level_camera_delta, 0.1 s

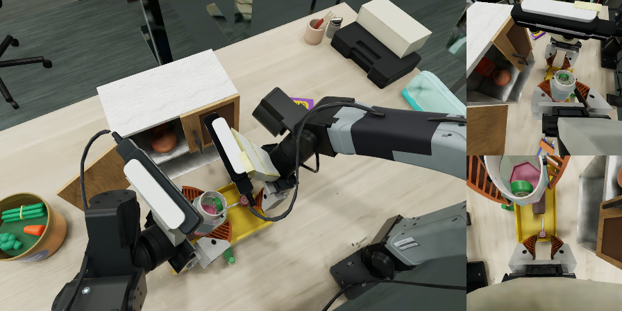R 39 603 225, -44 88 -17, -42 -4 91, 43. L -46 531 153, 56 61 56, 67 8 -74, 63. Camera 659, 0 89 46, 100 0 0

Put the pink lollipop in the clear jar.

R492522493498498498501 L500500500500500500485
